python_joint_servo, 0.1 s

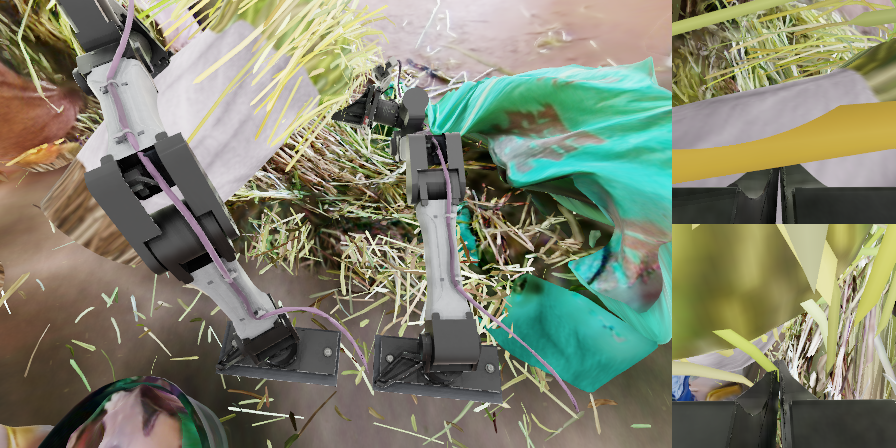R joints 7 169 119 69 -72 81, 550 92 175, 19 98 10, 47 0 -88, 0. L joints 35 104 96 -17 14 -19, 465 407 399, 86 30 -41, 47 -79 40, 0. Camera -85 2 842, 45 8 -89, 10 -99 -4
right.servo_j([0.114, 2.951, 2.081, 1.203, -1.250, 1.407])
right.gripper.move(0.000)
left.servo_j([0.613, 1.807, 1.672, -0.305, 0.247, -0.333])
left.gripper.move(0.000)

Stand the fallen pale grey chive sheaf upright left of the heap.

right.servo_j([0.112, 2.951, 2.082, 1.202, -1.247, 1.400])
left.servo_j([0.592, 1.667, 1.445, -0.353, 0.225, -0.311])
